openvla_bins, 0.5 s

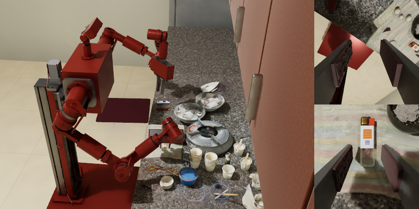R 39 208 1859, -1 44 90, 100 0 1, 36. L 15 -75 1991, -8 90 44, 51 41 -75, 35. Camera 1254, 0 -83 -56

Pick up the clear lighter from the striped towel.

129 130 130 128 128 128 94 128 128 128 128 128 128 95
